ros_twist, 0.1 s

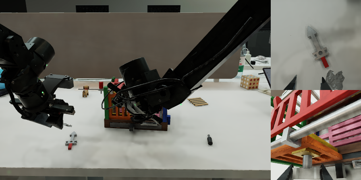R 381 36 87, 86 24 -45, -9 -79 -60, 34. L 290 219 73, 45 -15 -88, -33 -95 -1, 30. Camera -228 17 343, 95 0 -32, 0 -100 0

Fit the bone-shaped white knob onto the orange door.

right_twist: {linear: {x: 0.008, y: -0.005, z: 0.002}, angular: {x: -0.60, y: 0.07, z: -0.04}}
right_gripper: {position: 0.000}
left_twist: {linear: {x: 0.000, y: 0.000, z: 0.000}, angular: {x: 0.00, y: 0.00, z: 0.00}}
left_gripper: {position: 0.030}
